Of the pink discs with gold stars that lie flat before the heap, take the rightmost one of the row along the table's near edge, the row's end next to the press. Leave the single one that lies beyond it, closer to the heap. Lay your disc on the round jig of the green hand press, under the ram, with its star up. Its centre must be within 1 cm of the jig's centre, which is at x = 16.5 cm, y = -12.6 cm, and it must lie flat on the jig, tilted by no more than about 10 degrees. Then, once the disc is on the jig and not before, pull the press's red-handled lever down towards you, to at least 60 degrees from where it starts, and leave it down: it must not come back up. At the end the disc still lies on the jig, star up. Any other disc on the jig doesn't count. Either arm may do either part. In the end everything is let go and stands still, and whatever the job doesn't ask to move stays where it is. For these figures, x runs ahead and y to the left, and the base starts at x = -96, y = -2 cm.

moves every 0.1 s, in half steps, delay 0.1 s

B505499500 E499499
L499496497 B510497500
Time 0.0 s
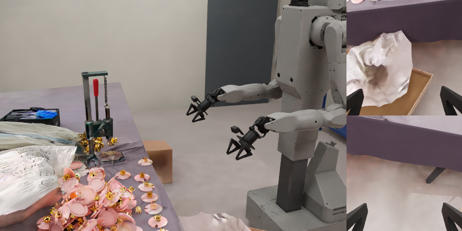C521 R527704778424562480467489594089e672672820 L571703643428561467470516594089e711672699 E500544

L499496497 B514496500
L499496497 B518494500
L499496497 B519494500
B519493500
B519493500
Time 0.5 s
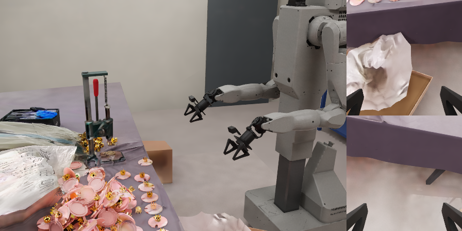C521 R522704778424562480467489594089e667672820 L566703642428561467470516594089e707672699 E500544

B519493500
B519493500
B519493500
B519493500
B519493500
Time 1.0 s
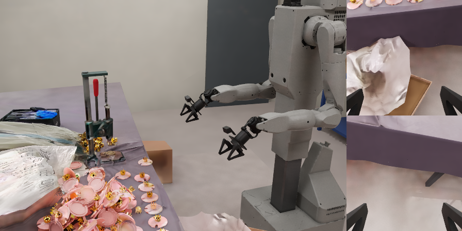C521 R516704778424562480467489594089e661672820 L560703642428561467470516594089e700672699 E500544

B519493500
B519493500
B519493500
B519493500
B519493500
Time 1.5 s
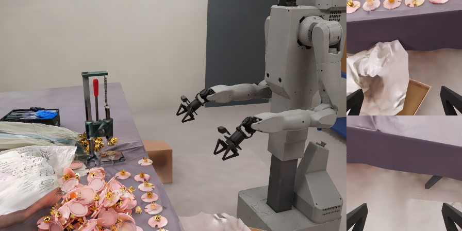C521 R510704778424562480467489594089e655672820 L554703642428561467470516594089e694672699 E500544

B519493500
B519493500
B519493500
B519493500
B519493500
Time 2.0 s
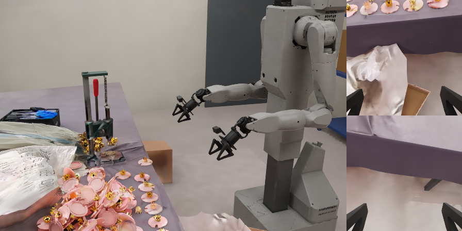C521 R503704778424562480467489594089e649672820 L547703642428561467470516594089e688672699 E500544

B519494500
B519494500
B519493500
B519493500
B519493500
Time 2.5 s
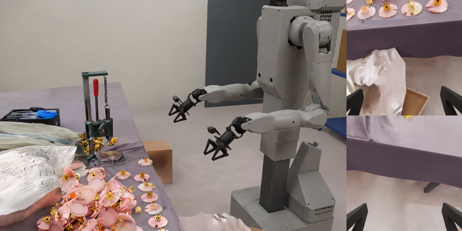C521 R497704778424562480467489594089e643672819 L541703642428561467470516594089e682672698 E500544

B519493500
B519493500
B519493500
B519493500
B519493500
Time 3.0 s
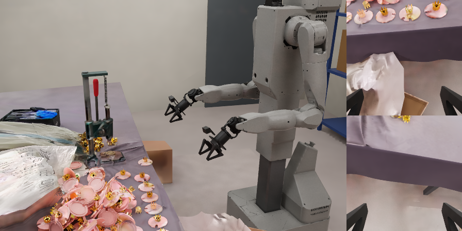C521 R491704777424561480467489594089e637672819 L535703642428561467470516594089e676672698 E500544

B519493500
B519493500
B519493501
B519493500
B519493500
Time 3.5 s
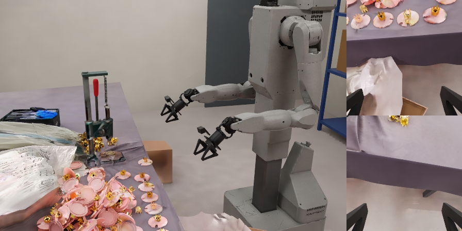C521 R485704777424561480467489594089e631672819 L529703642428561467470516594089e670672698 E500544

B519493500
B519493500
B518493500
B518493500
B519493500
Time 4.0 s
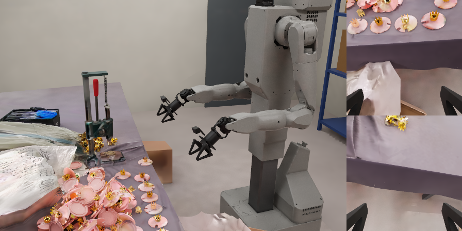C521 R479704777424561480467489594089e625672819 L523703642428561467470516594089e664672698 E500544

B519494500
B519494500
B519493500
B519493500
B519493500
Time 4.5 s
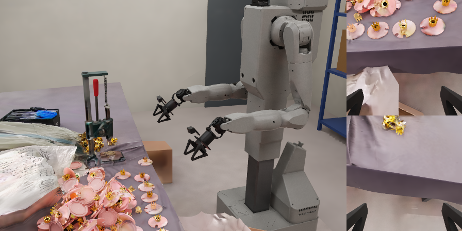C521 R473704777424561480467489594089e619672819 L517703642428561467470516594089e658672698 E500544

B519493500
B519493500
B519493500
B519493500
B519493500
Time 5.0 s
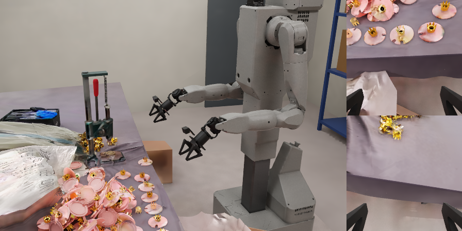C521 R467704777424561480467489594089e612672819 L511703642428561467470516594089e652672698 E500544

B519493500
B519493500
B519493500
B519493500
B519493500
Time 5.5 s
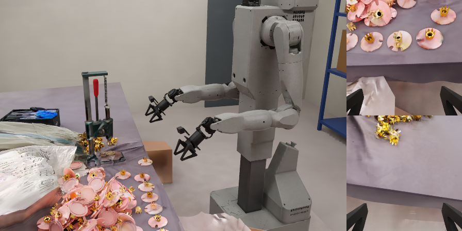C521 R461704777424561480467489594089e606672819 L505703642428561467470516594089e645672698 E500544

B519493500
B519493500
B519493500
B519493500
B519493500
